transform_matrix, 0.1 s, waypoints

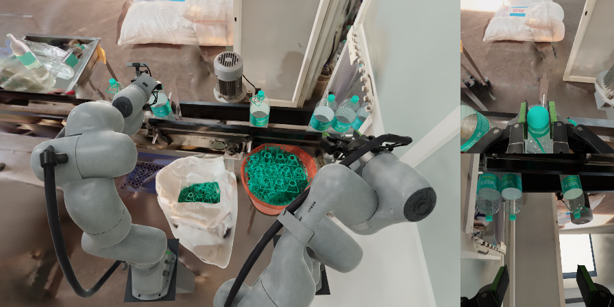R 247 -356 537, 83 4 -55, -2 100 3, 87. L 697 311 335, 86 -4 -50, -3 -100 3, 28. Camera -183 -24 1182, 50 -1 -86, -3 -100 -1
right matrix: -0.556 -0.022 0.831 0.247 0.015 0.999 0.036 -0.356 -0.831 0.033 -0.555 0.537; gripper: 0.087
left matrix: 0.505 -0.032 0.863 0.697 0.011 -0.999 -0.043 0.311 0.863 0.031 -0.504 0.335; gripper: 0.028

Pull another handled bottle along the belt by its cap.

left matrix: 0.499 -0.041 0.866 0.699 -0.010 -0.999 -0.042 0.308 0.867 0.012 -0.499 0.323; gripper: 0.000
